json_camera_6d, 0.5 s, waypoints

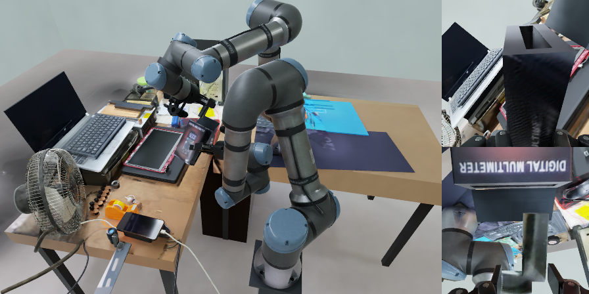R -51 -177 1165, 51 16 85, -74 -42 52, 54. L -105 5 1165, -84 -6 54, 52 21 83, 34. Camera 899, 0 -77 -64
{"right": {"position": [-0.051, -0.177, 1.165], "rotation": [-0.439, 0.893, 0.098, -0.742, -0.422, 0.521], "gripper": 0.054}, "left": {"position": [-0.105, 0.005, 1.165], "rotation": [0.167, -0.975, 0.147, 0.522, 0.213, 0.826], "gripper": 0.034}}

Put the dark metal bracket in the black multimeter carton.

{"right": {"position": [-0.059, -0.160, 1.167], "rotation": [-0.439, 0.893, 0.100, -0.741, -0.423, 0.522], "gripper": 0.043}, "left": {"position": [-0.105, 0.005, 1.165], "rotation": [0.167, -0.975, 0.147, 0.522, 0.214, 0.826], "gripper": 0.015}}
